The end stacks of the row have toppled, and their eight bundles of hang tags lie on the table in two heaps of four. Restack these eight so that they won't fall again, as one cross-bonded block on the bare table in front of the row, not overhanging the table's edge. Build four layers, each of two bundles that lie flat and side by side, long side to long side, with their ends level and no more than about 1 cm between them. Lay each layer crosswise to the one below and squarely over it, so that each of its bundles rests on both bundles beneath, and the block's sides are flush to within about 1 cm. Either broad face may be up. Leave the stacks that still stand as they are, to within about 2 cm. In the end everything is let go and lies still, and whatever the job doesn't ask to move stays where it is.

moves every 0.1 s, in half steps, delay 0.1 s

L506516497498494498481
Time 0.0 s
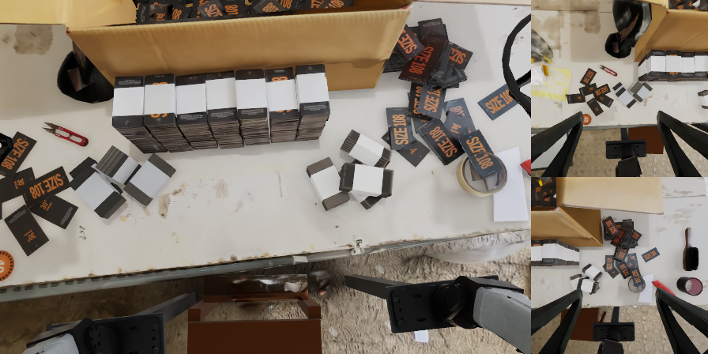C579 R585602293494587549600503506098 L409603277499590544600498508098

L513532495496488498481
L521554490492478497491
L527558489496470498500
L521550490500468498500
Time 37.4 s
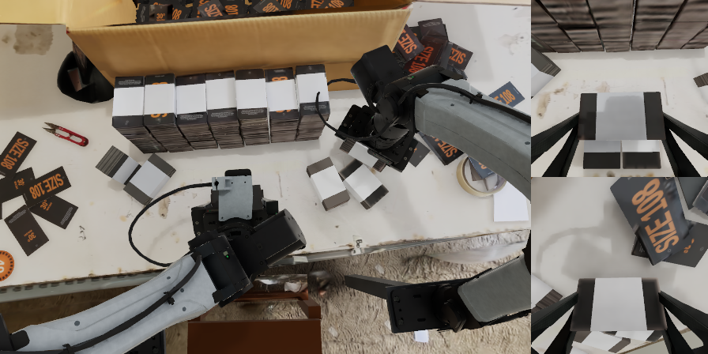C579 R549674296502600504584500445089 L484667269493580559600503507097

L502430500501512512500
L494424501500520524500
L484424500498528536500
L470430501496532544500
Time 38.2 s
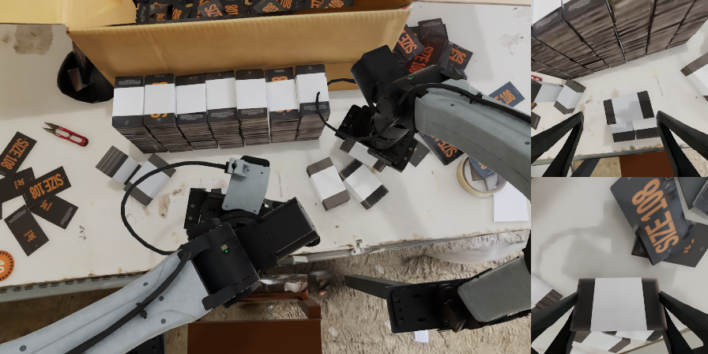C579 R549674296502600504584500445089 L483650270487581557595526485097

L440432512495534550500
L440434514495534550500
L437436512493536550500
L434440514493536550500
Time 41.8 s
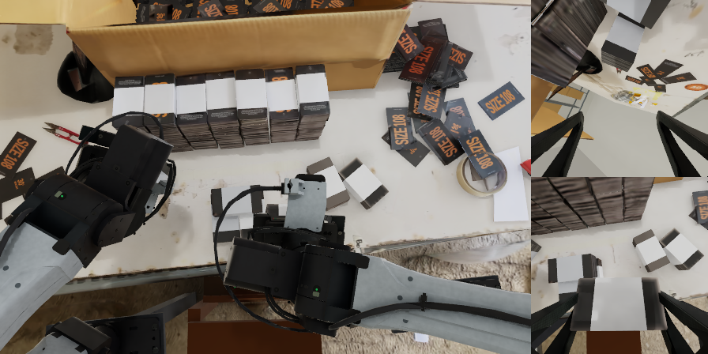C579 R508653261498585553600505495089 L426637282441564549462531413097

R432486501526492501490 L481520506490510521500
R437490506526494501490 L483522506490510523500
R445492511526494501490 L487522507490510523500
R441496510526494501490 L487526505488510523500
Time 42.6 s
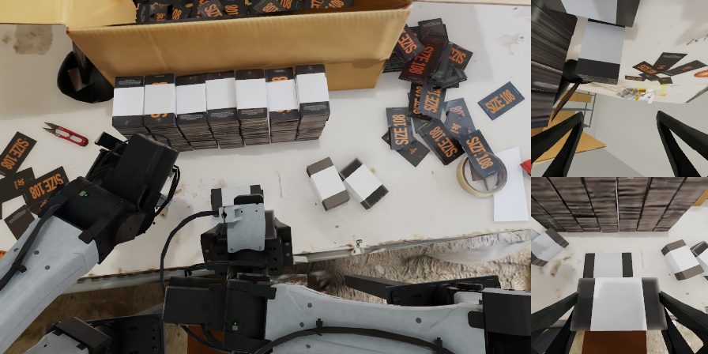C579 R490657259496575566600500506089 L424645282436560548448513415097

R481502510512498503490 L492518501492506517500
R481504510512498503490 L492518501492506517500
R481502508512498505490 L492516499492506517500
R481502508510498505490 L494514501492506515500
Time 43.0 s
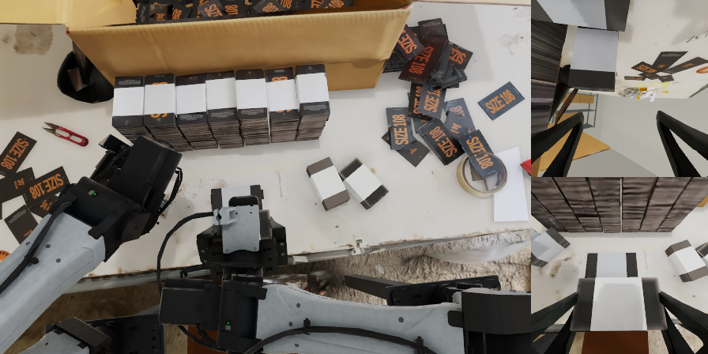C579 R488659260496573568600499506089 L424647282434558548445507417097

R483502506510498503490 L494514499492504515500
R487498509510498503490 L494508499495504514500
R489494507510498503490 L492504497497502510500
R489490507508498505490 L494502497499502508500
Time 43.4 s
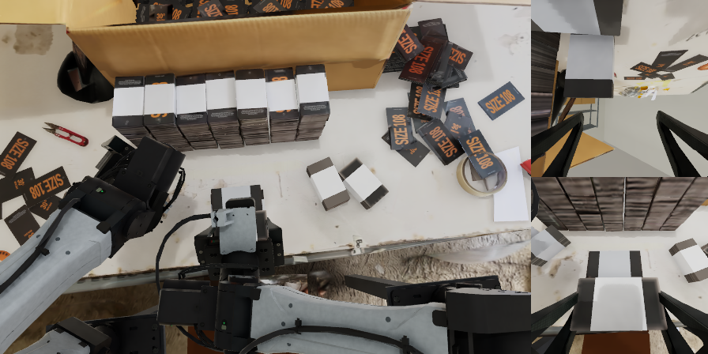C579 R487661259496573569600500506089 L423649283433557547444502417097

R491488507508498503490 L494500497499502508500
R493490507508498503490 L494500497499502508500
R493490507508498503490 L494500497499500508500
R495490508508498503490 L496500498
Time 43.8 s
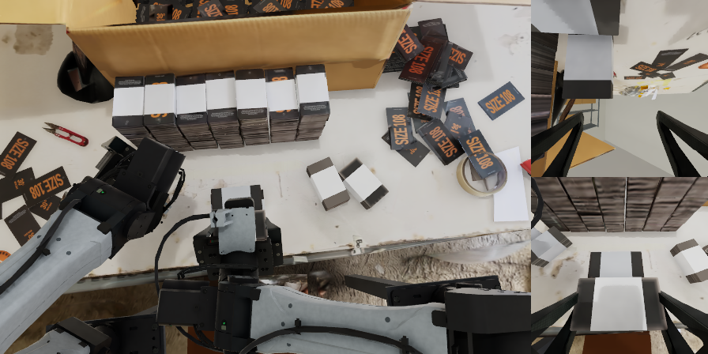C579 R487660260495572569600500507089 L423649283432556547443501418097

R497494506
R500496502
hold
R504500500
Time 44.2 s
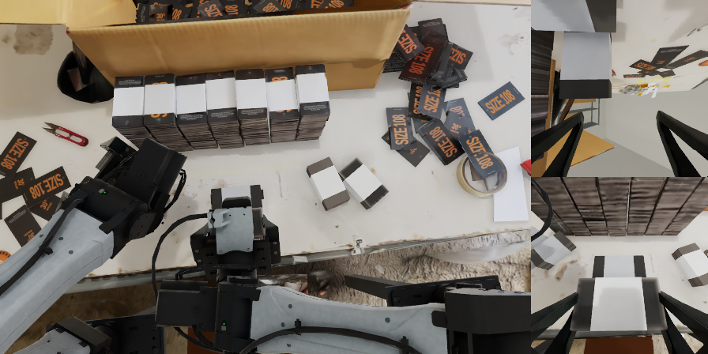C579 R485659261494570571600501507089 L423649283431554548443500418097

R504500500
R504500500
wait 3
R502506498
R501516494
R499524494
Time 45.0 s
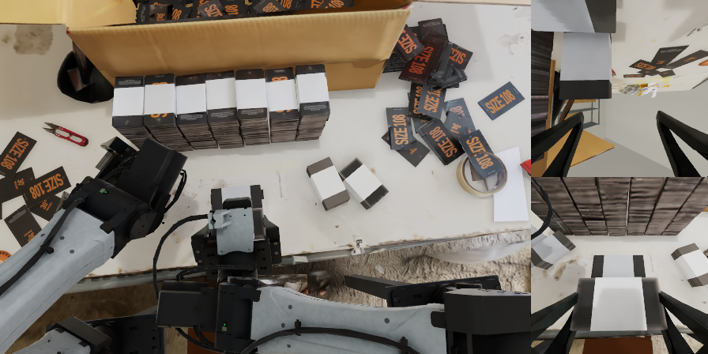C579 R486660260494570571600500508089 L423649283431554547443500418097

R496530496
R494526497
R496530498
R494532497
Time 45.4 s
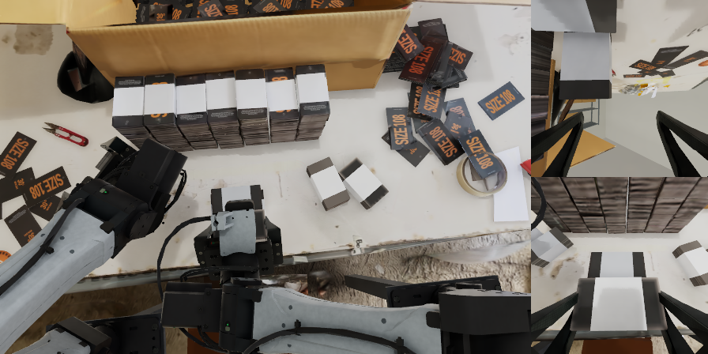C579 R486662260494570571600501508089 L423649283431554547443500418097

R496534498
R496534498
R496534498
R496532498
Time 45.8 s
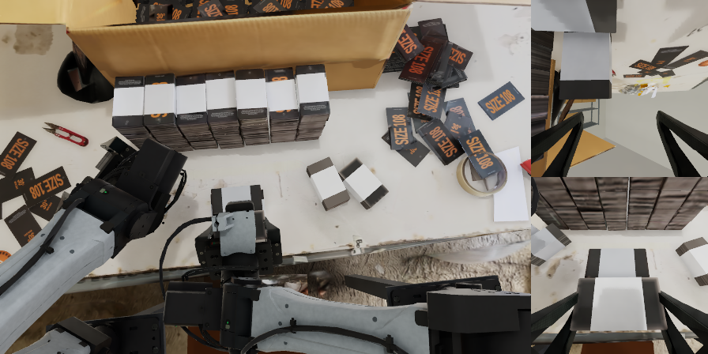C579 R486665260494570571600501508089 L423649283431554547443500418097

R496530498
R496524498
R498518498
R498516498
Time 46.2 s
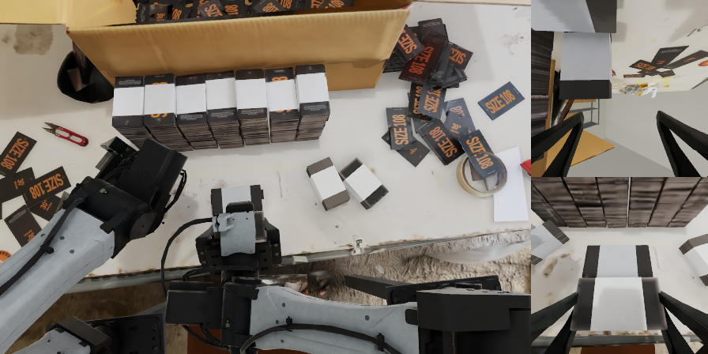C579 R486667260493570571600501508089 L423649283431554547443500418097

R500516498
R500514498
R500510498
hold
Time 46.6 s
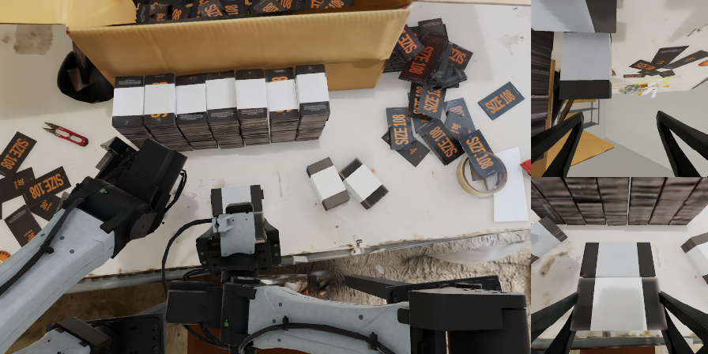C579 R486669260494570571600501508089 L423649283431554547443500418097

hold
hold
R500502500498502500514 L500500500500502498465
R500502500498502498510 L500500500500502500465
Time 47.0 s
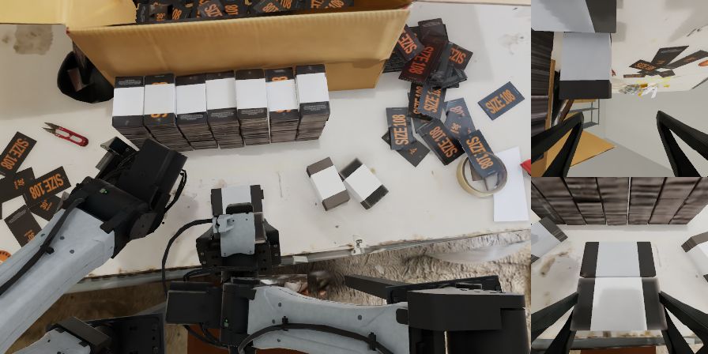C579 R486669260494570572600501508089 L423649283431554547443500418089

R500502500498502498508 L500500500500502500482
hold
R498494500
R498494500
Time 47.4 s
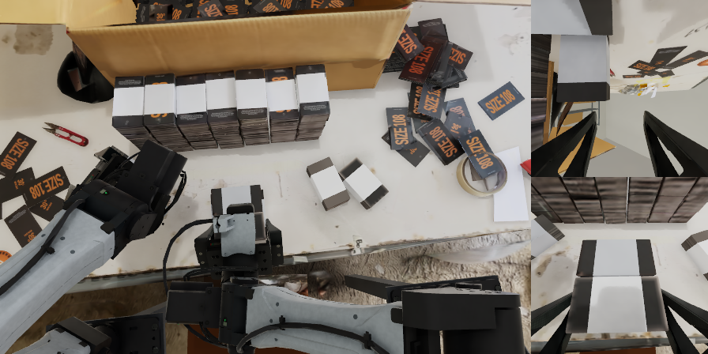C579 R486670260495570571600500507097 L423650282431554547443499418063

R498486500 L502496502
R500478500 L504496500
R500470500 L506496501
R502464500 L506496501
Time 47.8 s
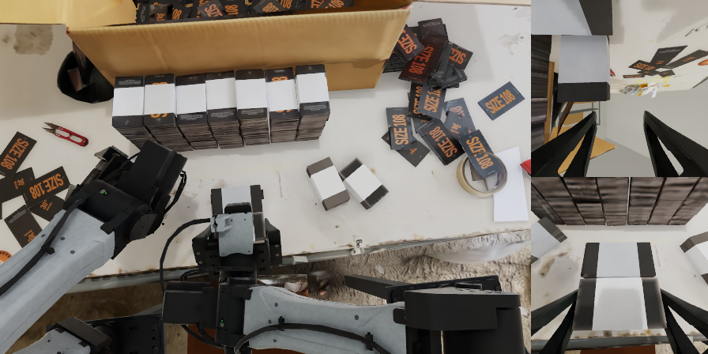C579 R486668260495570571600500507097 L423650282431554547443498418063

R502448498496492498500 L506496501500498498500
R500434498492484495500 L508494503
R508426501487470491500 L510494503
R514428503483460486500 L514492505
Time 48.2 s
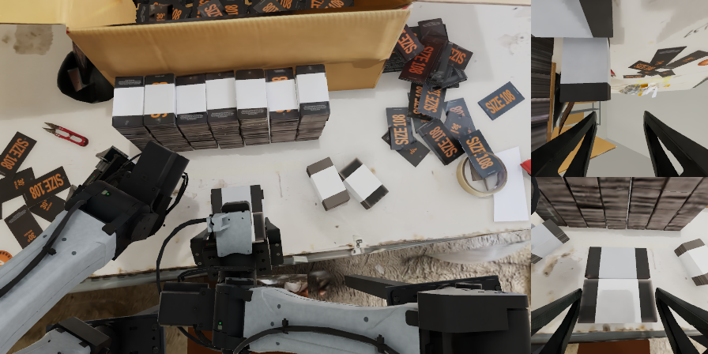C579 R486663260495571571599497510097 L423650282431554548442498418063

R531448511482452480500 L513494507
R547474513480448476500 L514496505500498496500
R553496511481444474500 L516496506
R545500509480442480500 L516496506
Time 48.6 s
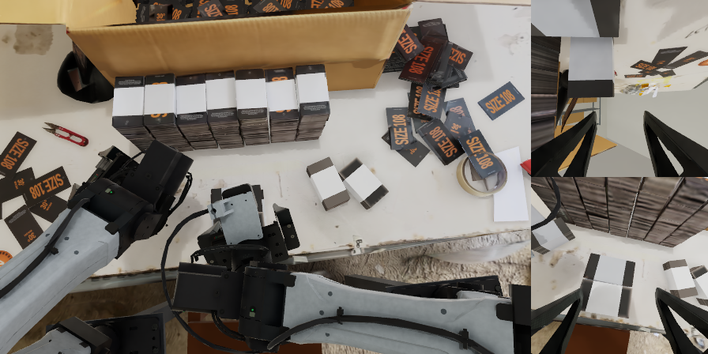C579 R492655262490577563595489529097 L425649282431555548442499418063

R535498508481438486500 L519498508
R531496507483438490500 L518498506
R527496509485436492500 L520500506498498496500
R527498507486434495500 L520498504
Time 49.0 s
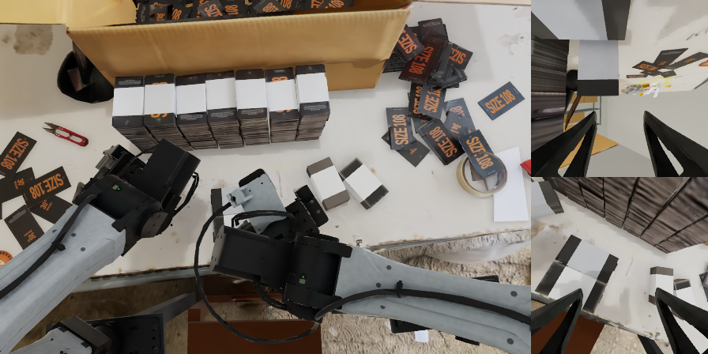C579 R502656266486584553584482551097 L427648283432555548442500419063

R525498507488432497500 L521498506
R525498507488432499500 L521500506496496498500
R523496506490430503500 L521502506496496498500
R523498506492430503500 L520502504
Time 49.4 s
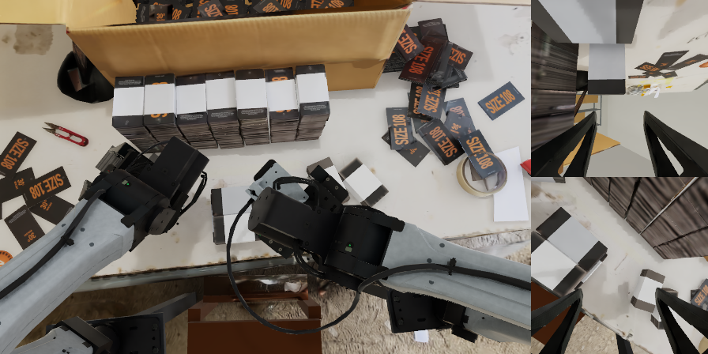C579 R510657269480589542567482572097 L430648284433556548442500419063

R524498504493428505500 L518504502
R520496502495426508500 L516506504498496496500
R522496504497426512500 L516508506
R522494502497426512500 L513508507
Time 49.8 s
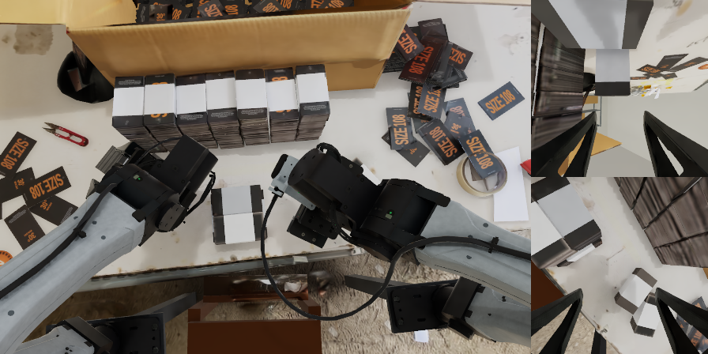C579 R519659272473592530545485588097 L432648284433557548442500418063

R522494502499426514500 L513510507
R520494500500424516500 L511512507
R526498497500424516500 L509512507
R529498493500424518500 L507512509
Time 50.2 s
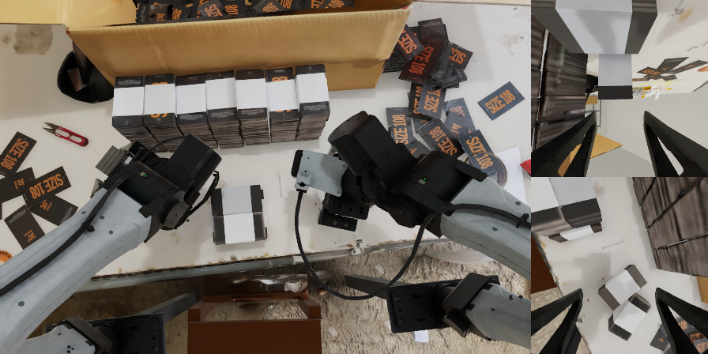C579 R526659277465592519521487597097 L433650284433557547443500418063

R512496485500440518500 L507508509
R508498483500442518500 L505508509
R506500484500448518500 L505510507
R509500489498450518500 L503512506
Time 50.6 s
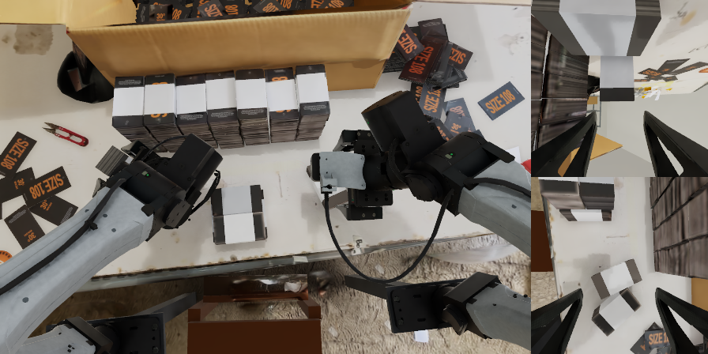C579 R531660278458590510497488599097 L434650285433557547443501418063

R503496490500462516500 L501510506
R495490491502464518500 L502510504
R493486493502468518500 L500510504
R496486498502470518500 L500512502
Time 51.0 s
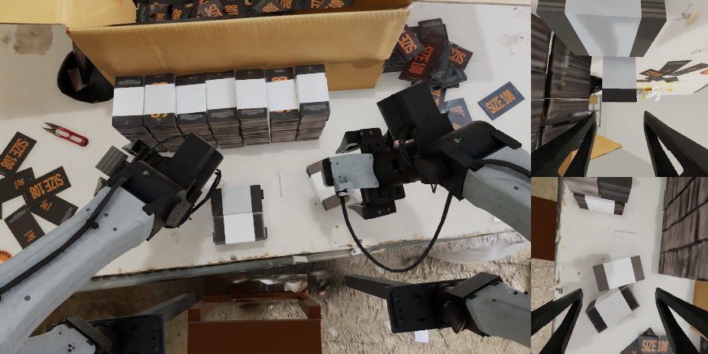C579 R535661279455589503482488598097 L434651286433557548443502418063

R498486498502472518500 L500512502
R498488496502472518500 L500510502
R497488494500474518500 L500508502
R491488493500480516500 L500508502
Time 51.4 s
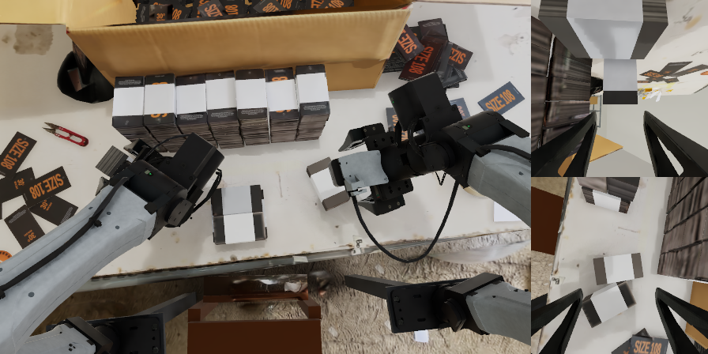C579 R537661280453588500473486595097 L434652286433557548443501418063

R487486491498484516500 L500506500
R485484490498488516500
R485486492499492514500
R485486492499494514500
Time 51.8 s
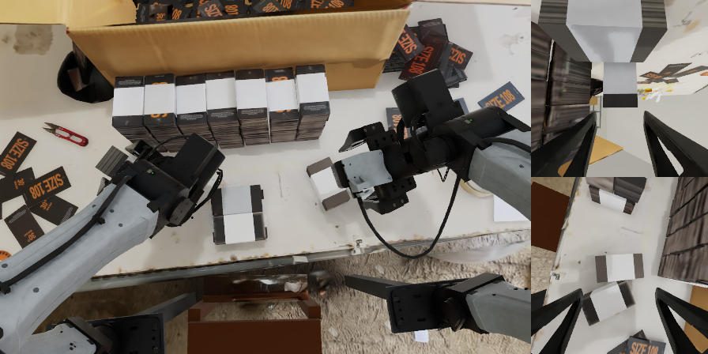C579 R537661280452588497469486594097 L434653286433558547443500418063

R485486492499494514500
R486488495499496512500
R490490495499498510500
R494492497499498506500
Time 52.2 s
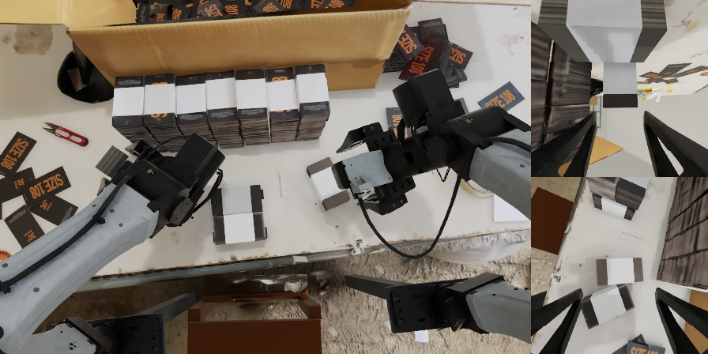C579 R536660279449586496467485593097 L434653286433558547443500418063

R498496498
hold
hold
hold
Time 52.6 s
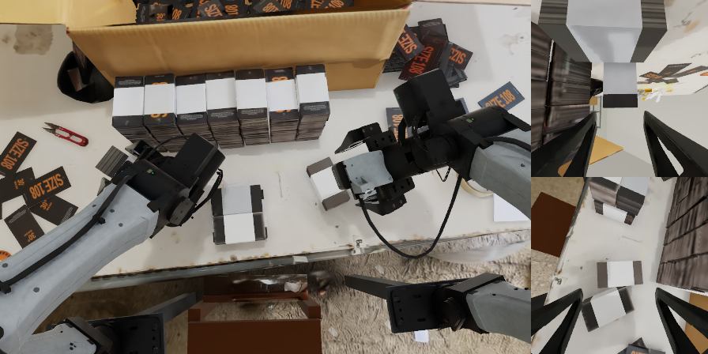C579 R535660279447584495467485593097 L434653286433558547443501418063

L489508511
L480518518502500498500
L482520516
L489528511
L495530508
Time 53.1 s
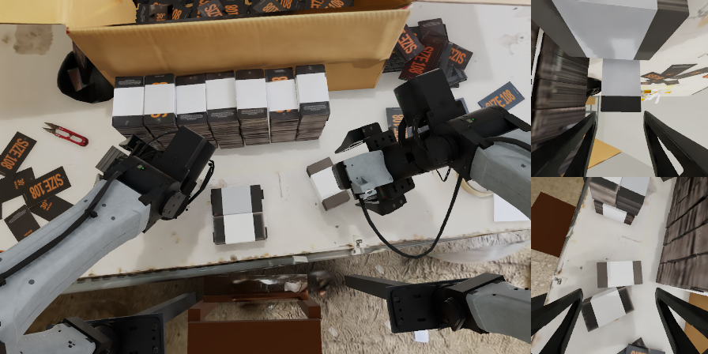C579 R535660279447584495467485593097 L432654288433558546445503417063

L495532508
L496526504
L496522502
L496522500
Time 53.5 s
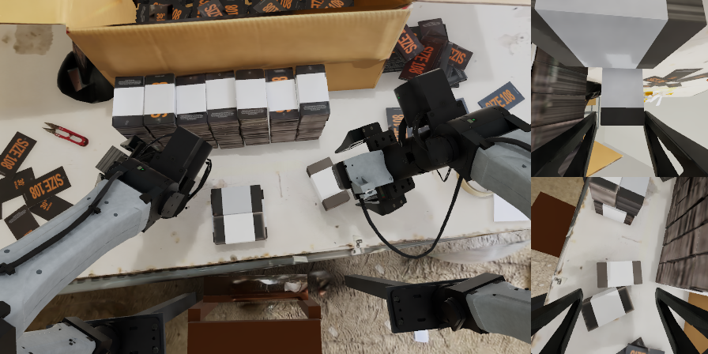C579 R535660279447584495467484593097 L431657289433558547444502417063

L492526497496504502500
L492528497496504504500
L492526497496504504500
L496518498
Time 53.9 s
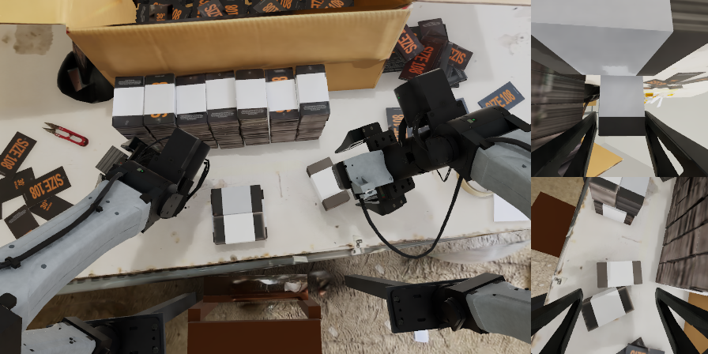C579 R535660279447584495467484593097 L430660289433558547444501417063

L496512496
L498508496
L497510494
L497508494
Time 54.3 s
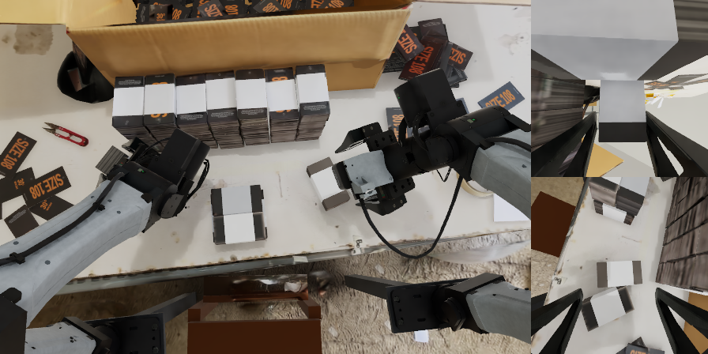C579 R535660279447585495467484593097 L430660290433558547443501418063

L497508494
L498506496
hold
hold
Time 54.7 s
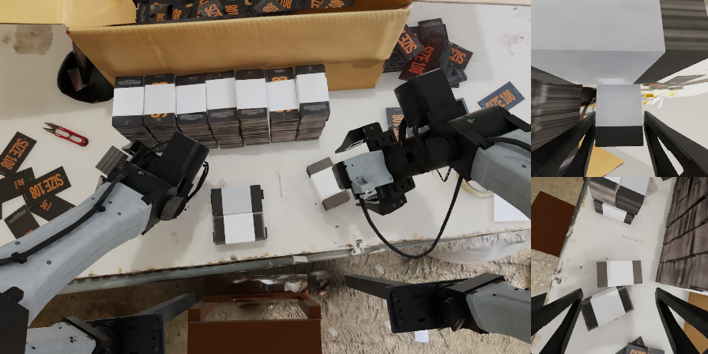C579 R536660279447585495467484593097 L429662289433558547443500418063

hold
L500500500500500500470
L500500500500500500470
L500500500500500500485
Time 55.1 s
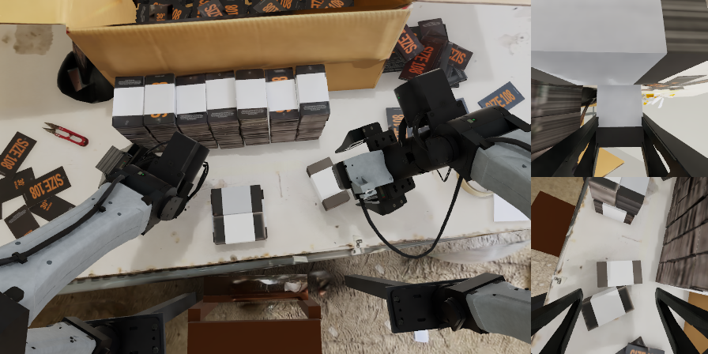C579 R536660279447585495467484593097 L429662289433558547443500418047

L500500500500500500488
L500500500500500500488
L500500500500500500488
L500482500
R498502500 L500464500
L500434500
L502406502
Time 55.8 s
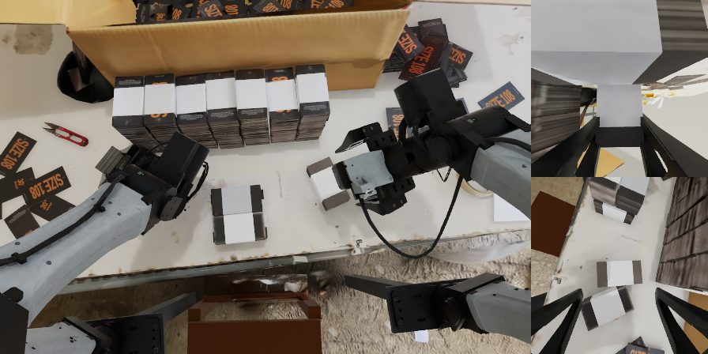C579 R536660279447585495467484593097 L429661288433558546442499418046

L503392506
R498504500 L515398489
R498504500 L523410466
R498504500 L531414451
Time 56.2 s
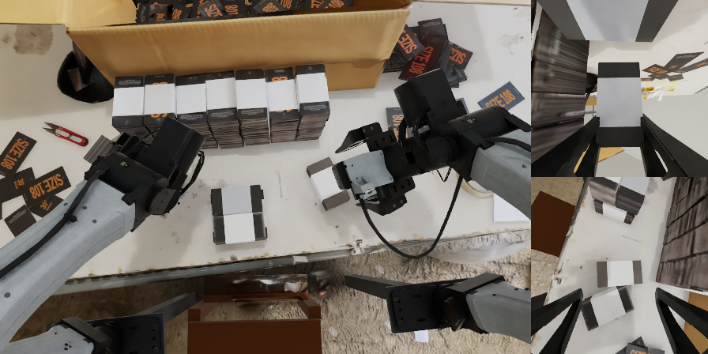C579 R536660279447585495467485593097 L431648289434558547442501418046

R498502502 L538428443509492493490
R498504502 L534444441518484484490
R498504504 L525462446525476474490
R498504502 L519472454529472467490
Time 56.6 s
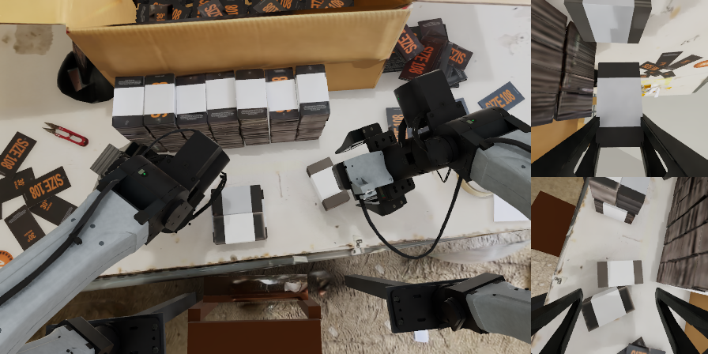C579 R536660279447585495467485593097 L438641282435560548443504418046

R498504502 L518474464534470461490
R498506500 L521474468538468458490
R498506500 L523480468537468455490
R498508500 L523484468535468455490
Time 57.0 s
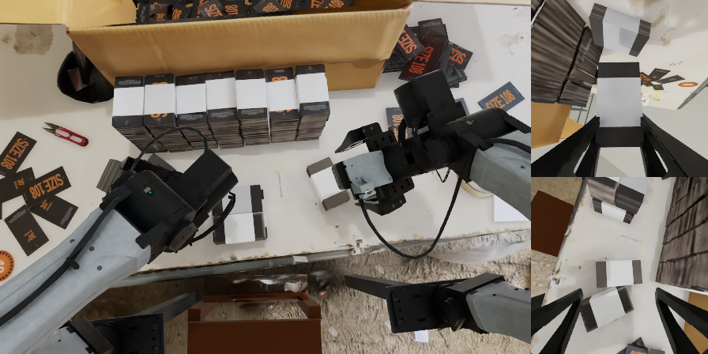C579 R535660279447585496467484593097 L441640276439563548456524413046

R498508500 L521486468535468455490
R498508498 L522488466532466457490
R498508498 L520492466530466457490
R496510498 L520492466530464457490
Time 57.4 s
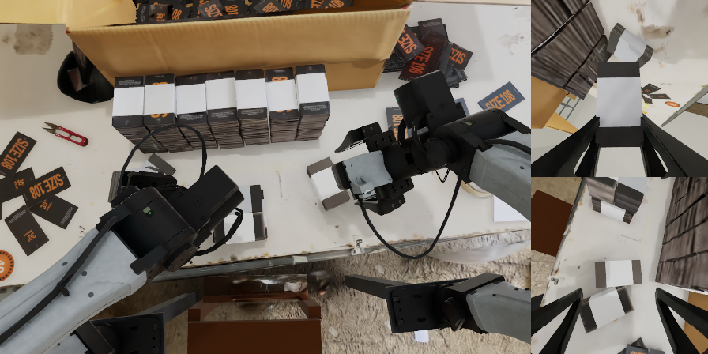C579 R535661279447584496468483593097 L445639272446568550475544414046

R496510498 L520492466531464455490
R496512498 L521490468531464455490
R496512498 L521492468529464455490
R496512498 L523492470527462454490
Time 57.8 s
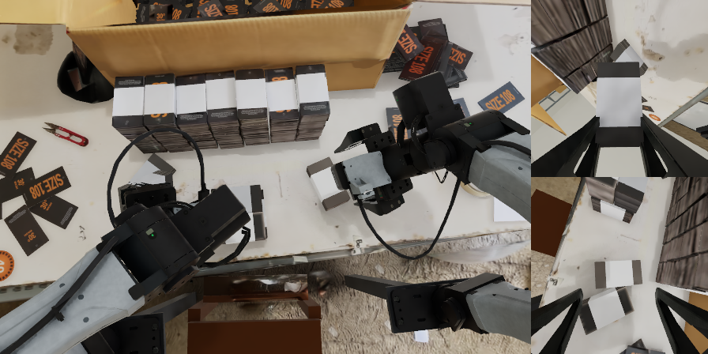C579 R535661279446584497468483593097 L449640268452572551498557418046

R496512498 L523492472527462454490
R496512498 L525492472527462454490
R496514498 L527492475525462454490
R494514497 L526492477525460452490
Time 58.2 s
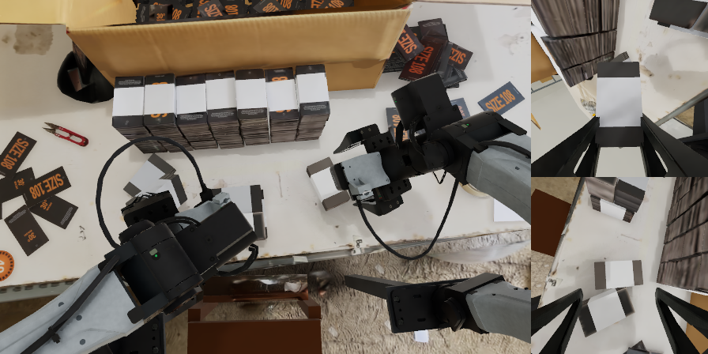C579 R535662279447584497468483593097 L453640264459575552523564426046

R494514497 L528492481523460452490
R494512497500500500500 L530492483523460452490
R496512498 L534492485523460450490
R496512498 L537492488523460450490
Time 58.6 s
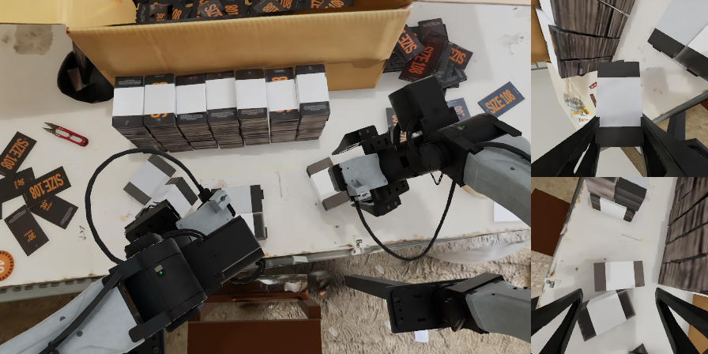C579 R535664279447584497468483593097 L457641261464578552547563438046

R496508500 L539490490523460448490
R494508501 L541490494521460448490
R494508499 L541490496521460448490
R496510500 L542490498519460448490
